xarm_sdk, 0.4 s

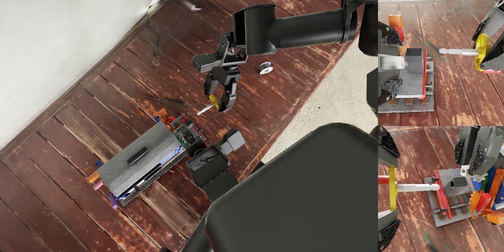R 316 -246 121, -17 51 -84, 89 -29 -36, 66. L 318 -99 131, 58 -27 -77, -77 13 -63, 20. Camera 180 48 953, 18 -20 -96, -75 -66 0
right.set_servo_cartesian([316.5, -245.8, 120.8, -157.2, -23.7, 62.1])
right.set_gripper_position(680)
left.set_servo_cartesian([317.9, -99.4, 130.9, -140.8, -7.7, -105.8])
left.set_gripper_position(204)

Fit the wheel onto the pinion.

right.set_servo_cartesian([323.2, -234.6, 113.3, -156.8, -27.1, 68.0])
right.set_gripper_position(263)
left.set_servo_cartesian([317.7, -99.5, 130.8, -140.8, -7.7, -105.8])
left.set_gripper_position(0)
